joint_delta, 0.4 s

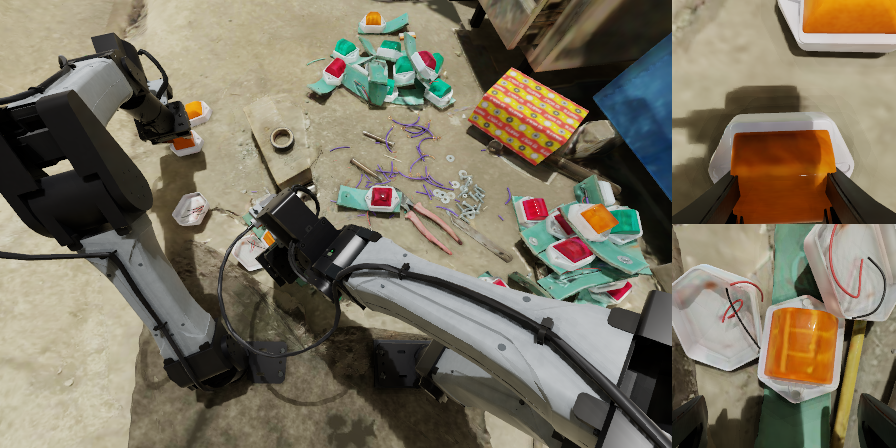R joints 52 83 42 -14 -5 7, 206 98 71, 29 50 -82, 74 -66 -14, 75. L joints 22 135 111 -47 1 2, 497 384 40, 32 11 -94, 34 -94 0, 38. Camera 62 -2 563, 37 0 -93, 1 -100 1

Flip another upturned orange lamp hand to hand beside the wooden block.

R488553583400515511499 L500481494457514510525
